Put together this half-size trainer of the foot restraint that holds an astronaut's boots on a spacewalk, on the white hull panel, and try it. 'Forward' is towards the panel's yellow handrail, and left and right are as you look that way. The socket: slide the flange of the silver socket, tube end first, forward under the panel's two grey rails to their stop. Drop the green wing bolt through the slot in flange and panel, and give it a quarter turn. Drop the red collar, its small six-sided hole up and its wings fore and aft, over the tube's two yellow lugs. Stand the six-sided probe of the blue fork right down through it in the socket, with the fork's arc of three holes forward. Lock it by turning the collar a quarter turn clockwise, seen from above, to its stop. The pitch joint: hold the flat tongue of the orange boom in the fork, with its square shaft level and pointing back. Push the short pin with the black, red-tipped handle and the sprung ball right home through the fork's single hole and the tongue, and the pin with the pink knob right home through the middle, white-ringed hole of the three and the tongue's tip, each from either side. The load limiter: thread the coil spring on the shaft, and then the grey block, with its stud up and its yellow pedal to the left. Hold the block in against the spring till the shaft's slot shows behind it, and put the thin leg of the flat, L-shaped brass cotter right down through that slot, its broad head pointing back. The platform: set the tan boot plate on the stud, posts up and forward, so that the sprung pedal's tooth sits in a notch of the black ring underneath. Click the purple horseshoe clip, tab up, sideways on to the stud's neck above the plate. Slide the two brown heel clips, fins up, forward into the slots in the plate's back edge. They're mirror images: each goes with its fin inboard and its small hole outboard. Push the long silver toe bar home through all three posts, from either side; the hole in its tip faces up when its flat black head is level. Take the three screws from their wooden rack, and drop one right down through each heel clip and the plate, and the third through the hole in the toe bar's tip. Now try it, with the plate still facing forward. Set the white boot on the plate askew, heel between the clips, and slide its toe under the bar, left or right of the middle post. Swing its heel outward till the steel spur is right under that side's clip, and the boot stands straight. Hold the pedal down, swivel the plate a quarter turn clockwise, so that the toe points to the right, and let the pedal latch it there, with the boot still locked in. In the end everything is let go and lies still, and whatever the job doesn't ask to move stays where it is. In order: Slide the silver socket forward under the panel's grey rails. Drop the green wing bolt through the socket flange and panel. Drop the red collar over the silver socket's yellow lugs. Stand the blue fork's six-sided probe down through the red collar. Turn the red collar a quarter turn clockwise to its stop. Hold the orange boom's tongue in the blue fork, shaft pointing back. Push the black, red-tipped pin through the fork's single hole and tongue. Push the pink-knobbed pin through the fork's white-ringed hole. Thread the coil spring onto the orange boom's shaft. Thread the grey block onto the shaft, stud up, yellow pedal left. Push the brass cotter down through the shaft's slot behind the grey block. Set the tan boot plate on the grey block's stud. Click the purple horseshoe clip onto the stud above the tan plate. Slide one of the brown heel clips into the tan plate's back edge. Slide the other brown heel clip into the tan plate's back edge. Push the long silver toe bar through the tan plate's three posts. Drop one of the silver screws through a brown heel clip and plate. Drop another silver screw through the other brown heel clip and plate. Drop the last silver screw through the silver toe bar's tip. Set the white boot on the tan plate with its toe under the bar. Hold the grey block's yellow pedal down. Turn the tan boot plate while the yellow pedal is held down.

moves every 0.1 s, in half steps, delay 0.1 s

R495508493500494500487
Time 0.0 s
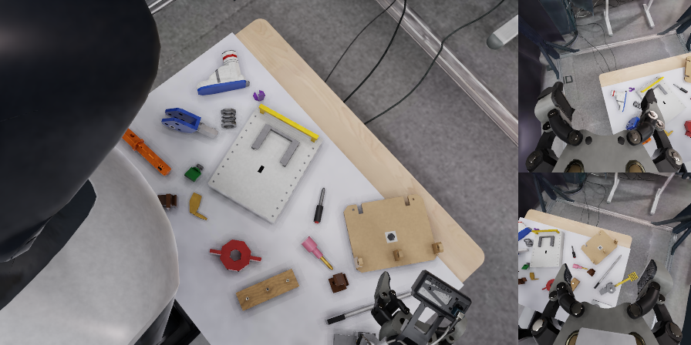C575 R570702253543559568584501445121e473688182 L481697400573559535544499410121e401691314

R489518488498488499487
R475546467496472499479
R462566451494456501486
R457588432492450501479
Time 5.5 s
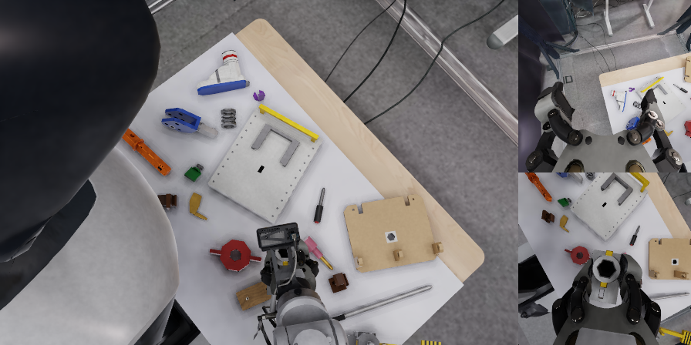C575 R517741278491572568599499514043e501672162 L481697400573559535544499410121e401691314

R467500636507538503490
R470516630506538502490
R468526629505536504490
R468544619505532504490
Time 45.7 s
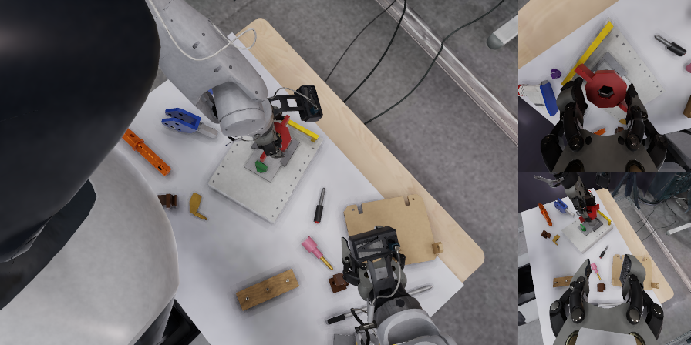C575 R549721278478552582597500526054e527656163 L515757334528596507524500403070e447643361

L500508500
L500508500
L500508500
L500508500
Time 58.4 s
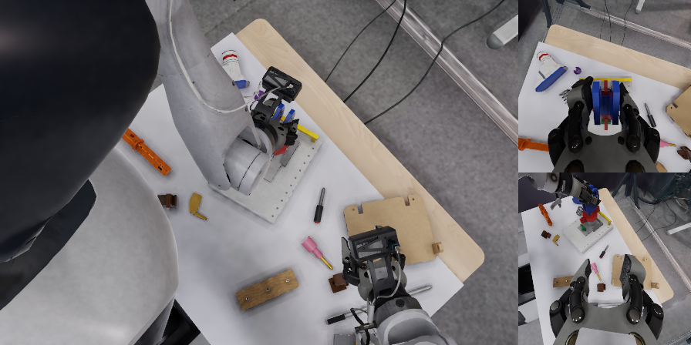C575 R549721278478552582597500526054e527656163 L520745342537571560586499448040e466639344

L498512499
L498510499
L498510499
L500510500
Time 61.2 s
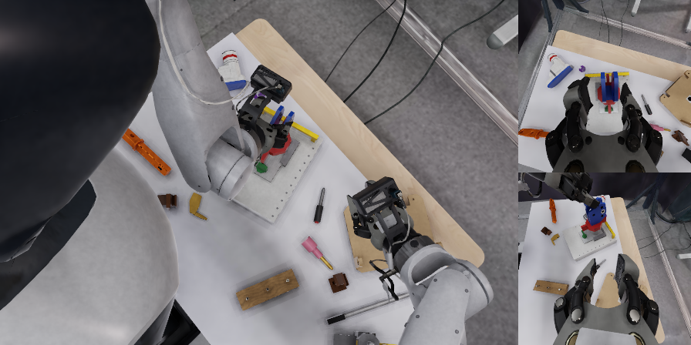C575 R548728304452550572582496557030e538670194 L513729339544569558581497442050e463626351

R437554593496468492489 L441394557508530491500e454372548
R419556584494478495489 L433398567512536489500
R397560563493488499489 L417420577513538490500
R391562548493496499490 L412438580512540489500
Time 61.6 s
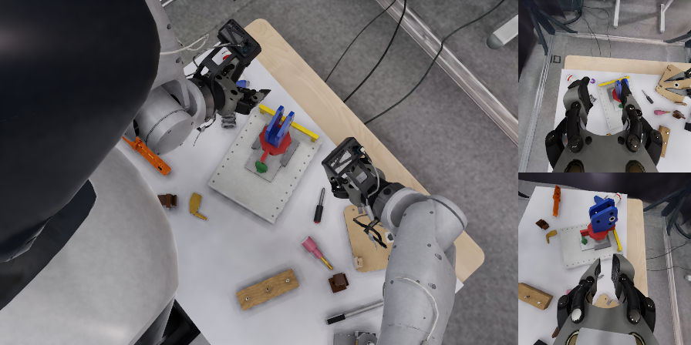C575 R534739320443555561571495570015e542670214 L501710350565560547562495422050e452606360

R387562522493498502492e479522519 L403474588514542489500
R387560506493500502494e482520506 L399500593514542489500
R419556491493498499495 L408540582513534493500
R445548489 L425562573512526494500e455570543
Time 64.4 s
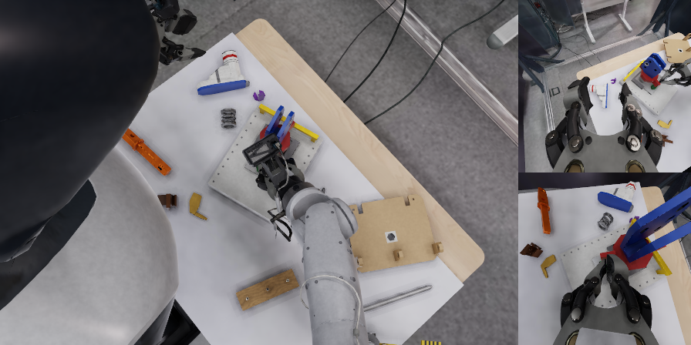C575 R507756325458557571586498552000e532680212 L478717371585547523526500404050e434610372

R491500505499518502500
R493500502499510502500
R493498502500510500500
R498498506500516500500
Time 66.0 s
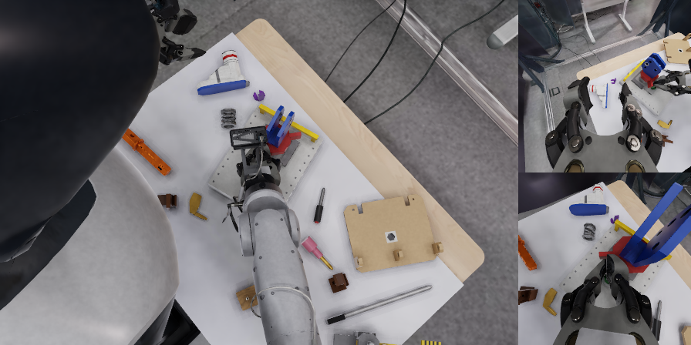C575 R504757331492557582599498512000e521688208 L478717371585547523526500404050e434610372

R494498508500510503500e474512500
R495500506500512503500
R502500510500516500500
R496500512499518502500
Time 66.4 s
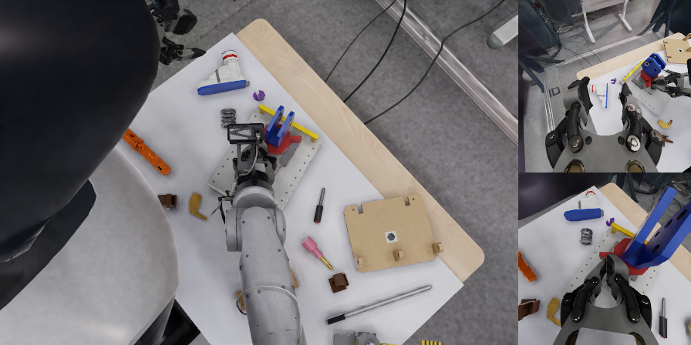C575 R503756333501556583600498500000e515691209 L478717371585547523526500404050e434610372

R498500512499518502500
R497500513499518502500
R498502512499518502500
R497500507500510500500
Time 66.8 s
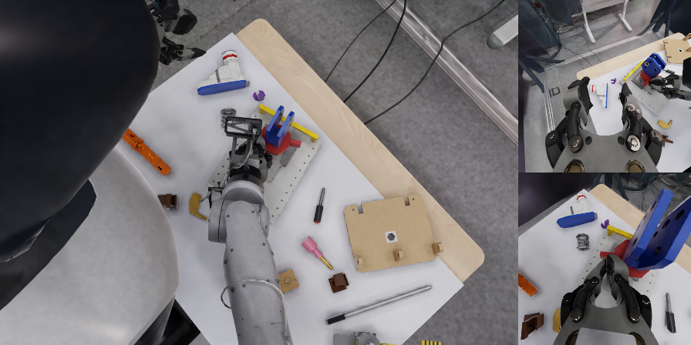C575 R503756335511556582599498488000e511692211 L478717371585547523526500404050e434610372

R499500507500510500500
R505502509499516502500
R500500513499520502500
R500500510500516500500
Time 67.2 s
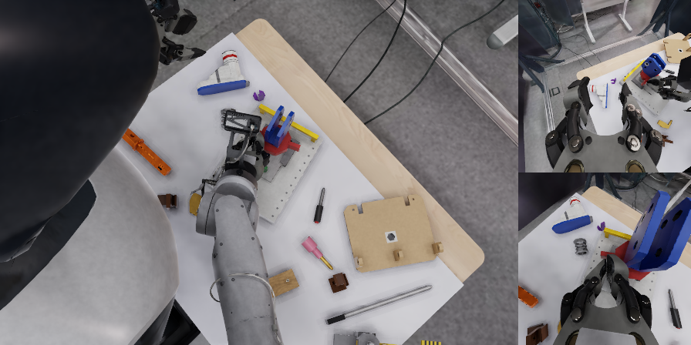C575 R504756337521556580597498476000e507694213 L478717371585547523526500404050e434610372

R497500507500510503500
R503500505499510502500
R505498507500510500500
R502500507500510500500
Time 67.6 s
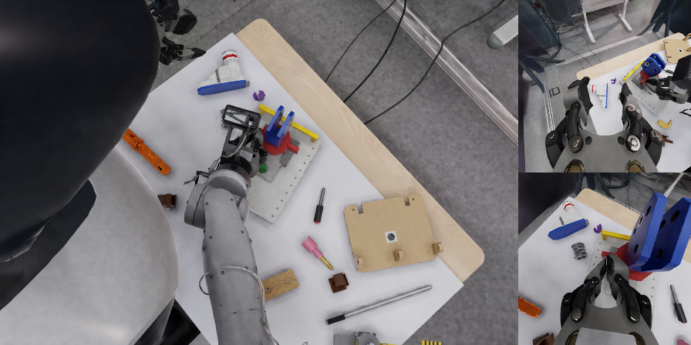C575 R503756338526556579595499470000e503695216 L478717371585547523526500404050e434610372

R502502507500510500500
R504500508502510501500
R507498508502512501500
R500500500500500500500
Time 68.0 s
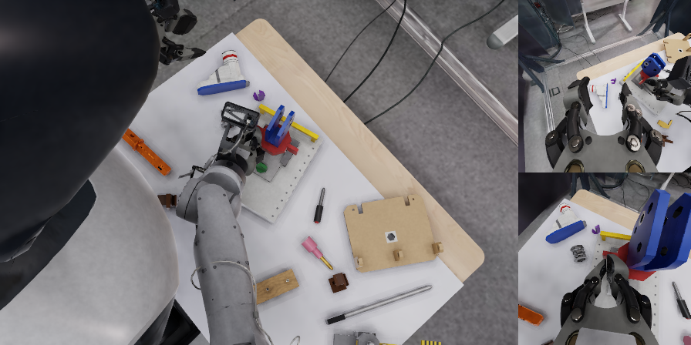C575 R503757339531556577593499463000e500695217 L478717371585547523526500404050e434610372

R500500500500500500500
R506500499
hold
R504498501
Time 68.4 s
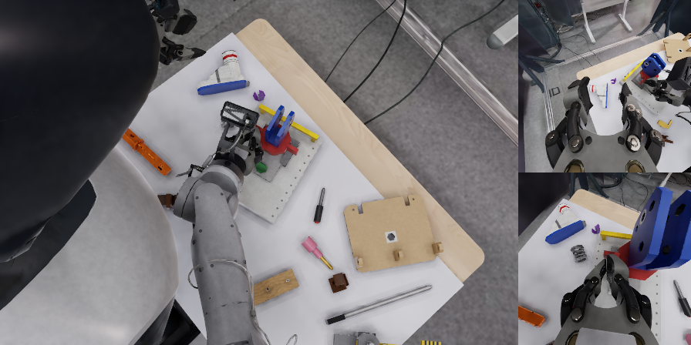C575 R503757339532556576593499462000e499695218 L478717371585547523526500404050e434610372

R504498501
R503494497 L493508492501506506495
R501492493 L489516486503510513495
R503482474 L473542463505524529491
R506476458 L460562442505538545493e544490477
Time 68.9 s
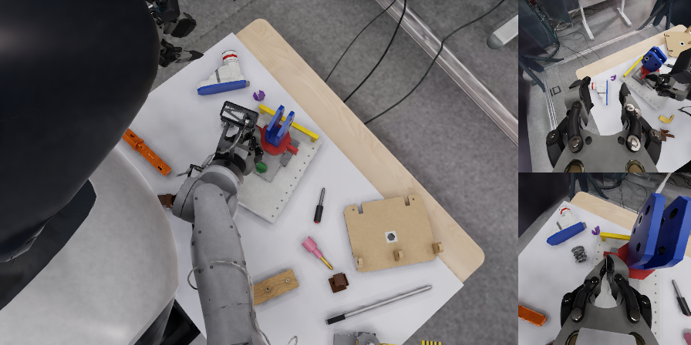C575 R503755338532556577592499462000e500695216 L476720369583553519521503402046e437610371

R531462440501500498500 L449576433506546553500e565492465
R553454425503502500500 L446578430507548555500
R579448415504504498500e536476401 L444582426507550558500
R587446411e535468397 L441584424506550559500
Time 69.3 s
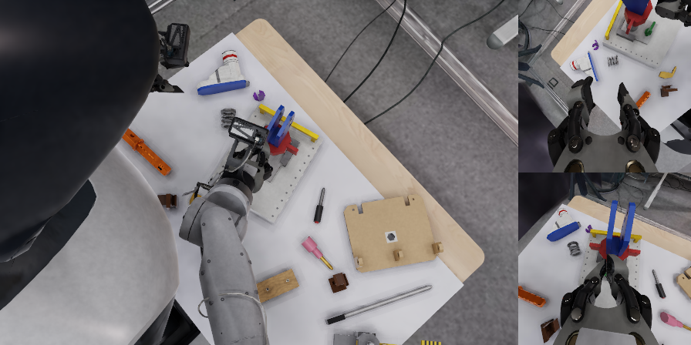C575 R509747327533554578592500462000e506693203 L465736356559581499487509401041e450609362

R591446409501504498500 L442582425506552559500
R590444411504502498500 L445582422506552559500
R590442411505502497500 L446582423506550556500
R593442411504504495500 L448580424503548554500e544558430
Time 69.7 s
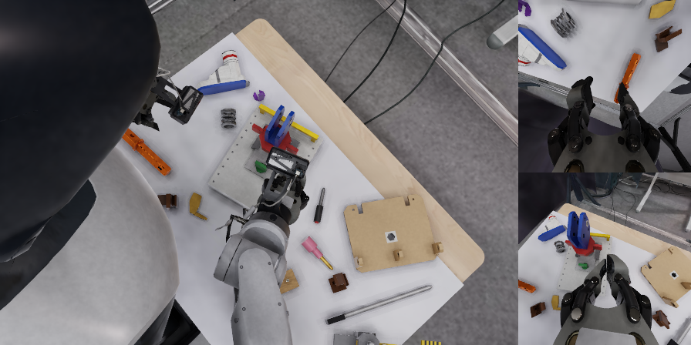C575 R528734307534551579592501460000e515682181 L451755340511599490448498415040e468617344

R590442411 L461572440501536540500e518556465
R589440412503502497500 L475562454503524525500
R584444419504502495500e522410428 L481542472501514514500
R576450425502502494500e519410441 L491526482498506506500e487524523
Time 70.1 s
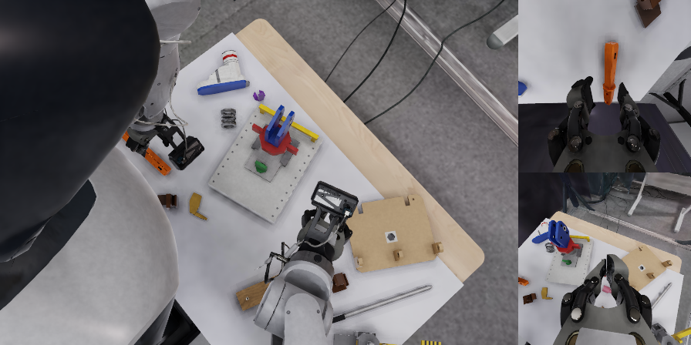C575 R543723293536548580591502458000e521668168 L446766332489599493434487426040e472626337

R551468446 L495510496e479508539
R531480468 L500504497
R511490486
R504494495
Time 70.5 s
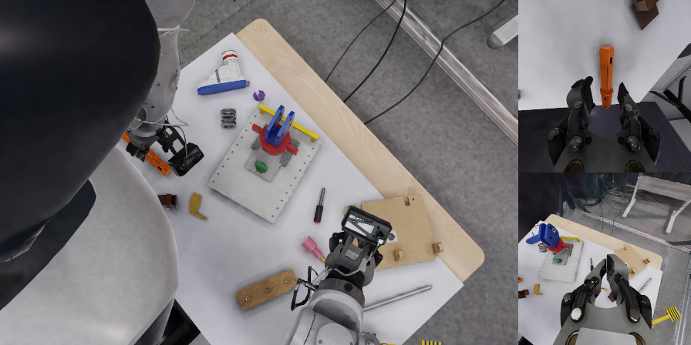C575 R553717283538547580590500457000e524656161 L445768331487599492434486427040e471628340

hold
R502496501
R502496501
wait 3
L498508499
L497514497
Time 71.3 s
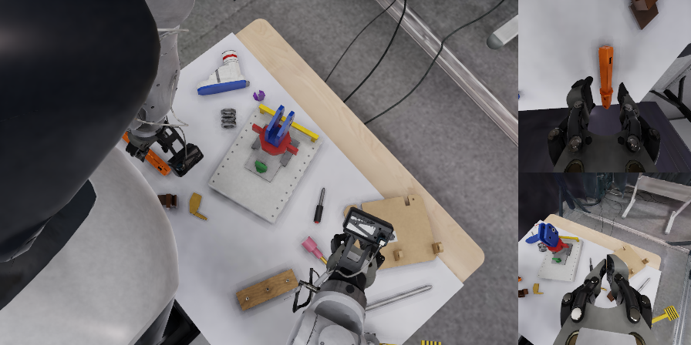C575 R553717283537547580591500458000e525655160 L445769331487599492433485427040e470629341

L494528498503500497500
L490540500e481540521
L487534497503500500500e478536524
L495524496
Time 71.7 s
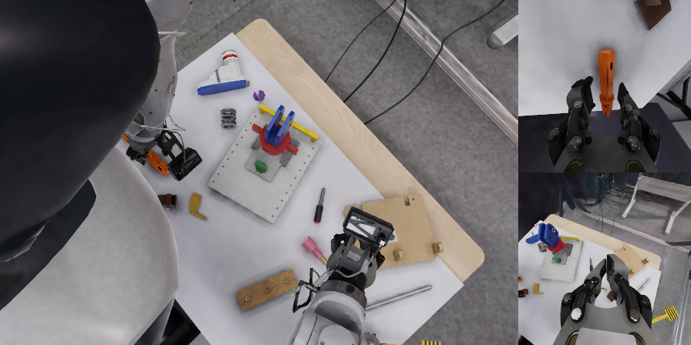C575 R553717283537547580591500458000e525655160 L444775331488599494433488427040e469634342

L499512494500500500494
L498504499500500500494
L500500500500500500489
L500500500500500500489
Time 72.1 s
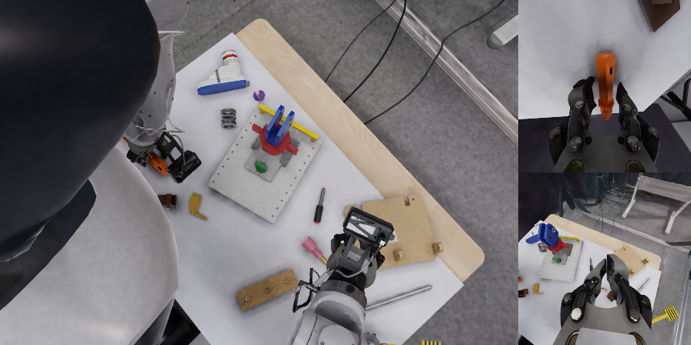C575 R553717283537547580591500458000e525655160 L443777330489599495433488427034e467637343

L500500500500500500489
L500500500500500500489
L500500500500500500489
L500500500500500500489
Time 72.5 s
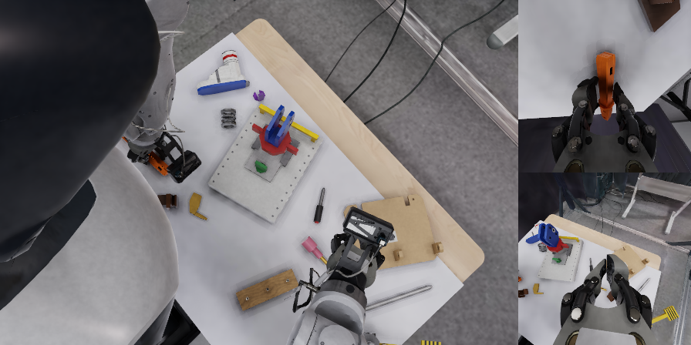C575 R553717283537547580591500458000e525655160 L443777330489599495433488427023e467637343

L500500500500500500494
L500500500500500500494
L500500500500500500494
L500500500500500500504
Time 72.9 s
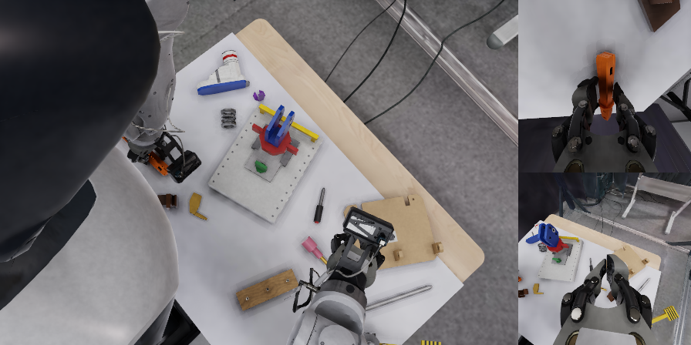C575 R553717283537547580591500458000e525655160 L443777330489599495433488427023e467637343

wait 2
L500498500505500494490
L502496501512500489490
L498496499525502479490
L498494493535502469490
L487496484534502468490e483556492
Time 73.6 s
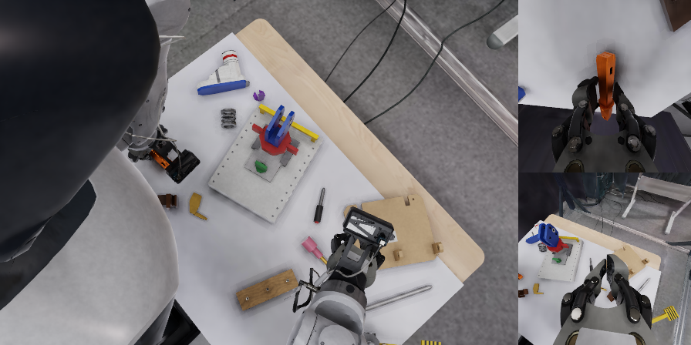C575 R553717283537547580591500458000e525655160 L446776333503599511432510427023e467639341

L487500484534504468490e475574490
L484502487523500478490
L484504485512500489490
L501500496508504493514
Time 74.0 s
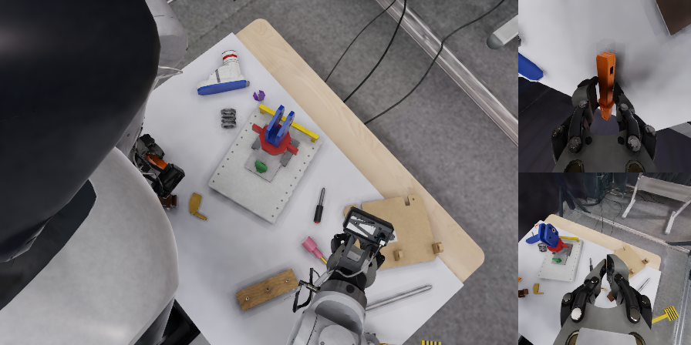C575 R553717283537547580591500458000e525655160 L444776331523592531438539432023e466650336

L501500498503504500511
L500500503502502501508
hold
hold
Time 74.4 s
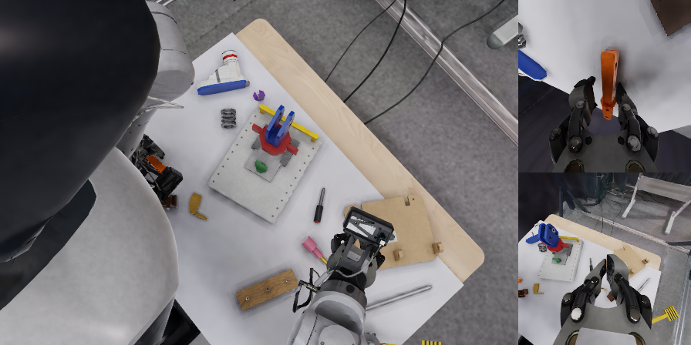C575 R553717283537547580591500458000e525655160 L444776331525591533437541434033e469652328

hold
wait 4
L501500498492498507500
L501502496485498516500
L508502496475496528500
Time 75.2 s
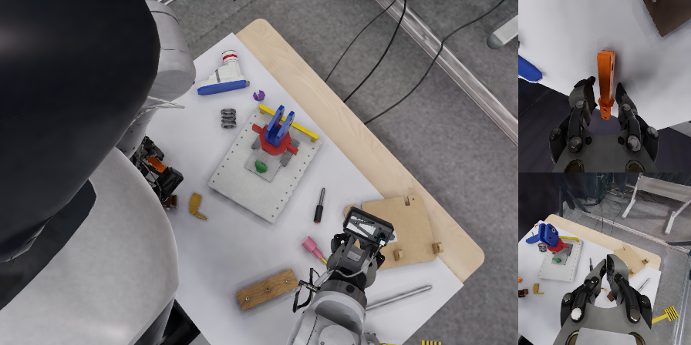C575 R553717283537547580591500458000e525655160 L443777330520594529436535432033e470650328

L510504490466496539500
L518502497473498530500e501452540
L521502506483498517500e486474556
L509502502491494508466
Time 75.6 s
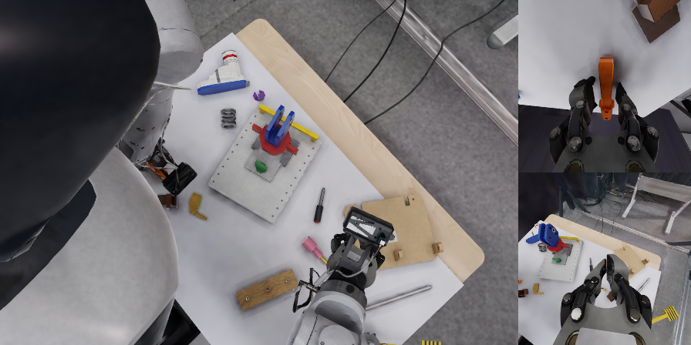C575 R553717283537547580591500458000e525655160 L443778328496600509432504427033e473640330

L509500502498498499466
L503500500500500500479
L500500500500500500481
L501500498500500500481
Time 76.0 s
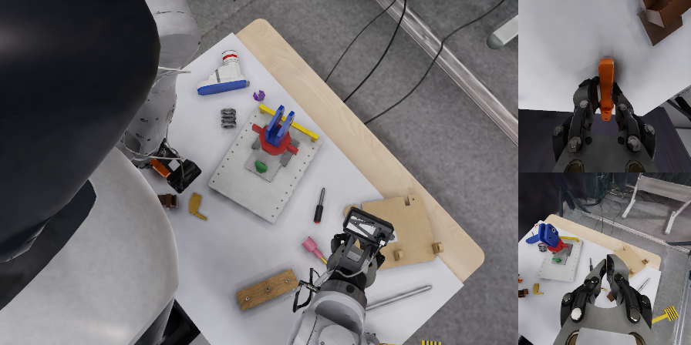C575 R553717283537547580591500458000e525655160 L444778328494600507433501426019e472639333

L501500498498500499481
hold
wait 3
L501492498
L501486498
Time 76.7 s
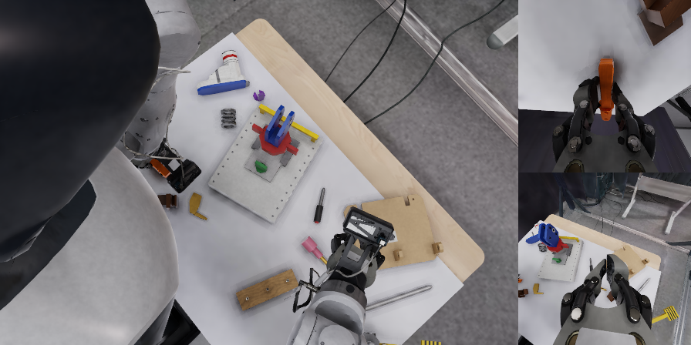C575 R553717283537547580591500458000e525655160 L444778328494600507433501426019e472638334

L507466498501502498490e495468529
L517448495502506494490e495452535
L543436486501522483490
L562432478501540473490
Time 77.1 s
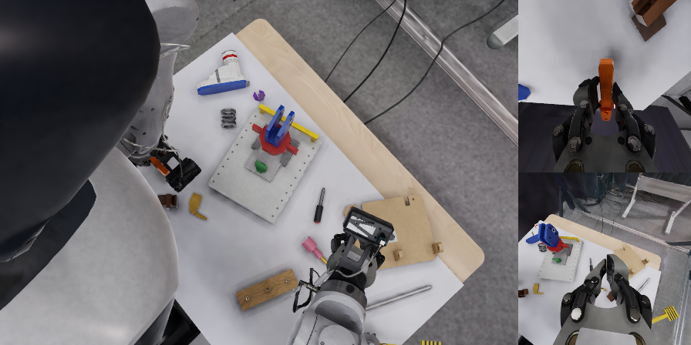C575 R553717283537547580591500458000e525655160 L449768328500600508427506431019e472631336

L572434468501552464490e514452483
L575438465499560460490e509464486
L574444462495560455490
L571448463493560451490
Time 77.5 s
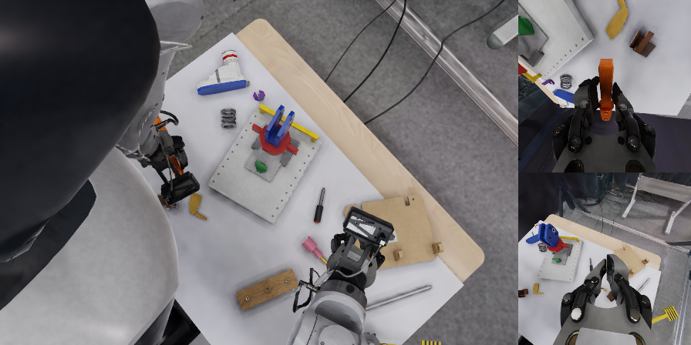C575 R553717283537547580591500458000e525655160 L463757321529596503412527461019e474624334

L566454463490556448490e476510555
L564458462489552447490e425520640
L578454460484548431490e386546676
L597446450478550413490e358572673
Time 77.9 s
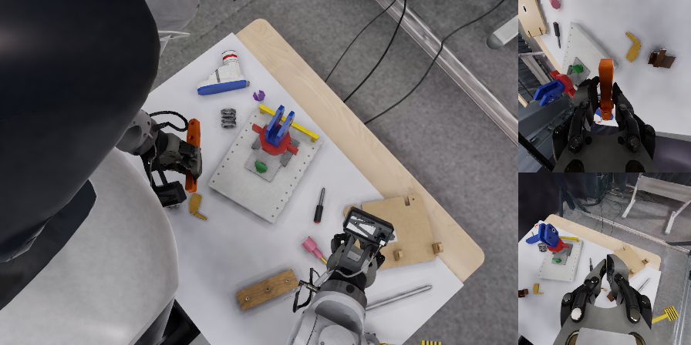C575 R553717283537547580591500458000e525655160 L475750313554582480416553492019e469627342

L603444449477548394490e325612662
L604442451479544380490e293648638
L594452457484536371490e260688602
L579464469490528366490e220728547
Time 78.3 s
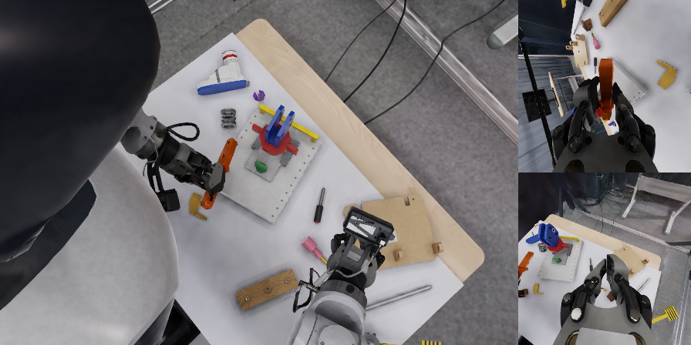C575 R553717283537547580591500458000e525655160 L490743300575549456444583497019e450641357

L553488504499518381490e210726496
L526518544510506402490e215712439
L496548584519494441490e278646431
L479560596521490471490e348588444
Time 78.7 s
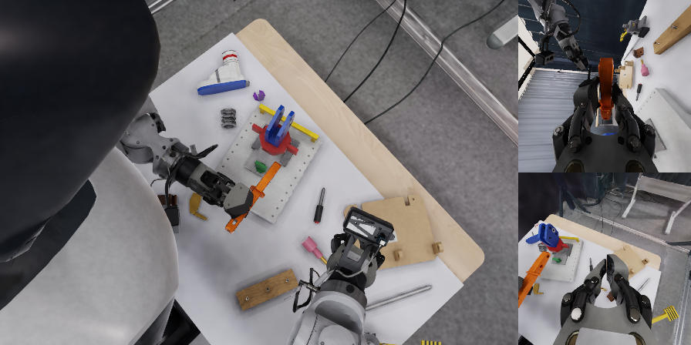C575 R553717283537547580591500458000e525655160 L502735292583498444497600492019e422666358

L473556581516488493490e411540467
L490522538504490501490
L503494500
L501496498
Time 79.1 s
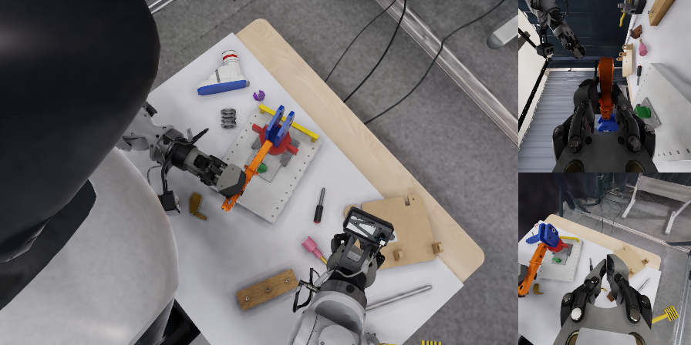C575 R553717283537547580591500458000e525655160 L498743302586500449499600499019e407675353

L501496498
L501496498
L503496500
L503496500
L503496503497498495490
L503496505495498491490
L504498508494494488490
L506498512493492487490e451550409
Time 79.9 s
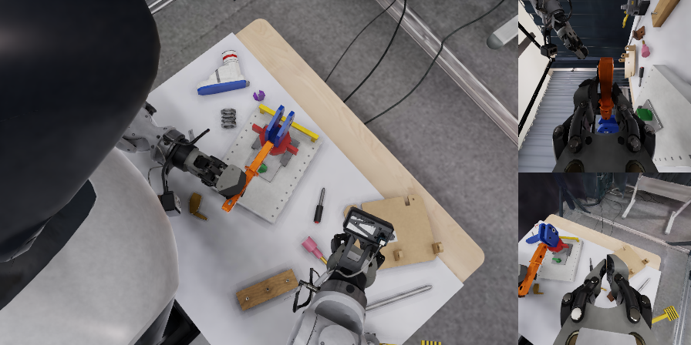C575 R553717283537547580591500458000e525655160 L498742302585496448504600498019e403678348

L504498511493494492490
L503500513497492497490
L501498506
hold
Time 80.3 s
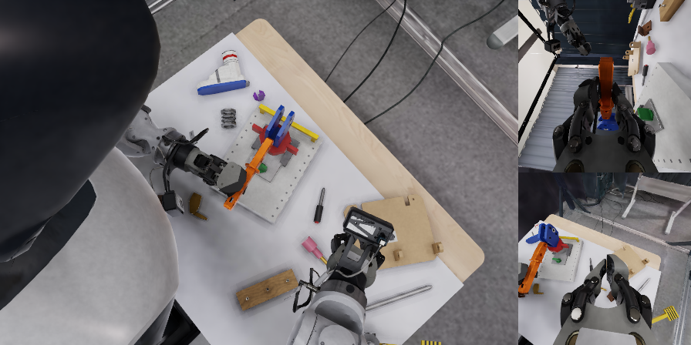C575 R553717283537547580591500458000e525655160 L499743303587491451508600495019e398684337

hold
L500496500
L501496498
hold
L502496501500500500504
L502496504
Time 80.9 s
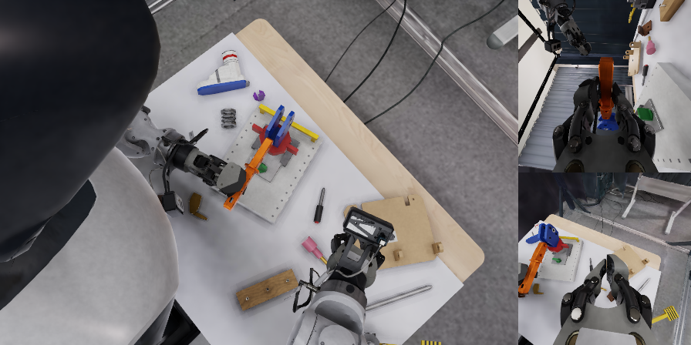C575 R553717283537547580591500458000e525655160 L499743303587491451508600495019e397684337

L502498507
L504498511
L506498512e494506485
L507498511e495508481
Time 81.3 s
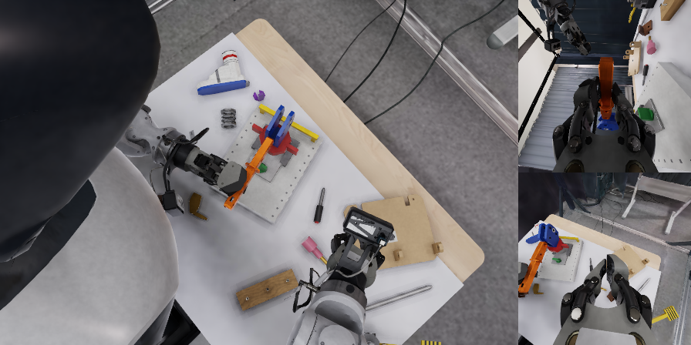C575 R553717283537547580591500458000e525655160 L499742304586491450508600495019e397684337

L507498513
L507498513
L509498515
L510498516
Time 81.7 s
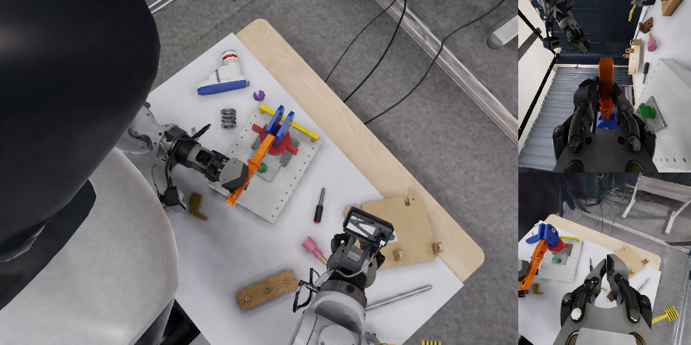C575 R553717283537547580591500458000e525655160 L500742306586491451508600495019e397685335

L510498516e503508484
L511496514e502508481
L510498516
L511498519
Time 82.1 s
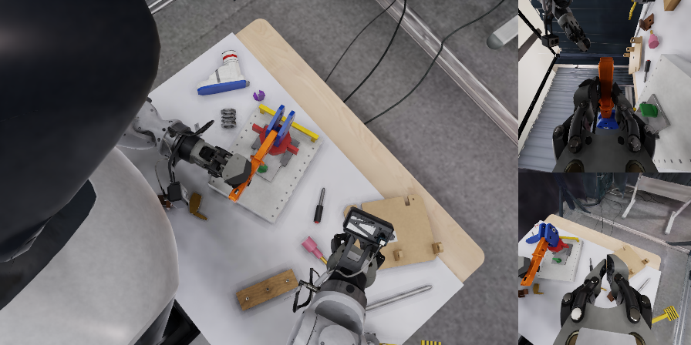C575 R553717283537547580591500458000e525655160 L501743308586491450508600495019e398686333

L510496516
L510496516
L510498516e506506487
L510498516e505508484
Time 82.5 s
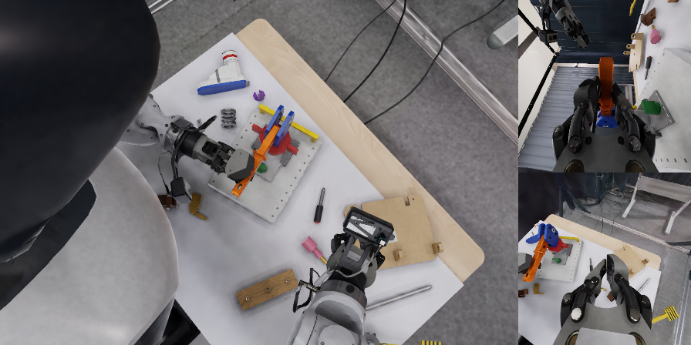C575 R553717283537547580591500458000e525655160 L503743311586491450508600495019e399686333

L510498516
L511498519
L510496516
L510496513
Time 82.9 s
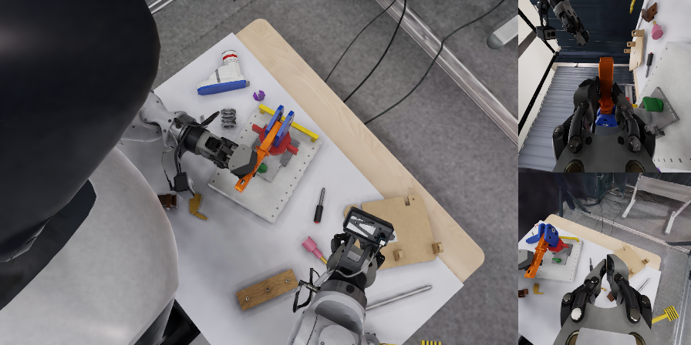C575 R553717283537547580591500458000e525655160 L504743313586491451508600495019e401687332

L509498515e507506488
L510496516e509506486
L510496516
L507498513
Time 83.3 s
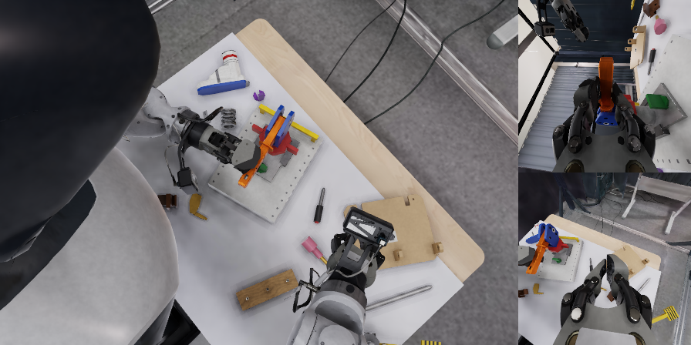C575 R553717283537547580591500458000e525655160 L506742315586491451508600495019e402688330

L509498515
L510498516
L510496516
L507496511
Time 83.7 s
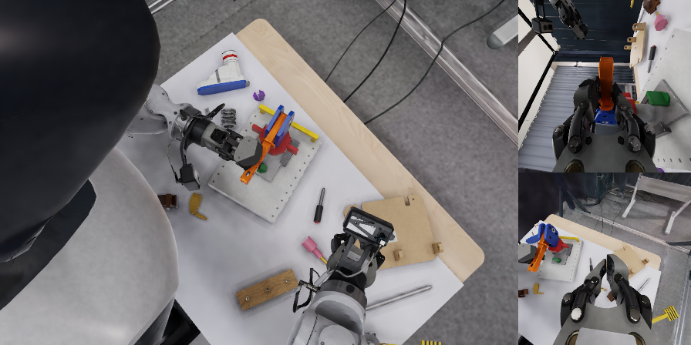C575 R553717283537547580591500458000e525655160 L507743317586491451508600495019e404688331

L505496507e503504490
L503496503e502504488
L502498504
hold
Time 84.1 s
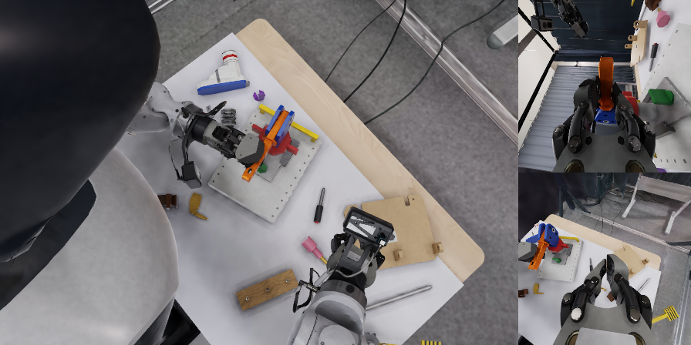C575 R553717283537547580591500458000e525655160 L508742318587491451508600495019e405688330

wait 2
L502496501
R495512503493498502510
R491526505488496506510
R479566514470492512519
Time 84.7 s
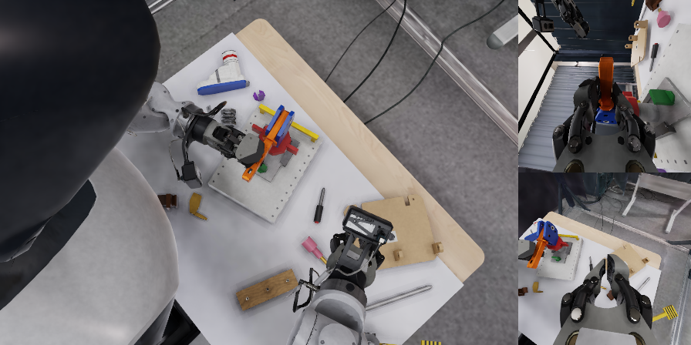C575 R552719283536550579591500459005e525657162 L508742318587491451508600495019e405688330

R471600520453490516513
R465610531448488520516
R463612537445486520511
R463614539445486520506
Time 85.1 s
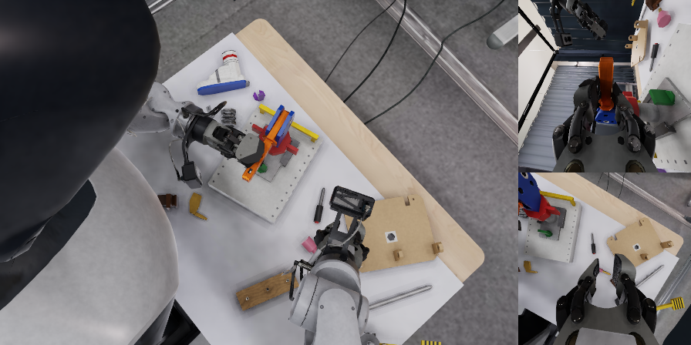C575 R546741285522579557594498467026e525669173 L508742318587490451508600495019e405688330

R462614544445486520500e496580641
R470600540459490516500e488562626
R474584538472494513500
R485554521484496507500
